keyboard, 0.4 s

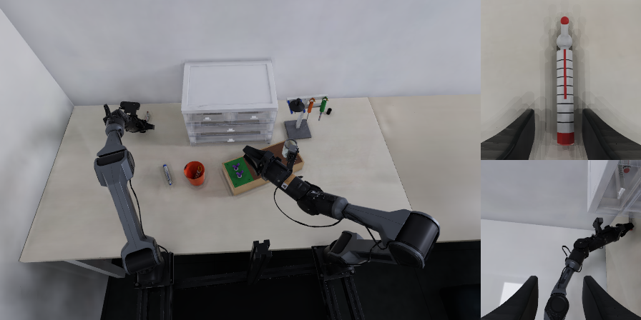R 31 689 419, -76 -2 65, 4 100 7, 34. L -425 972 724, 5 87 50, 99 1 -13, 37. Camera 990, 1 87 50, 100 -1 0

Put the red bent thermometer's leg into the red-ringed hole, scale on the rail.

R> x1 L> a1 x1
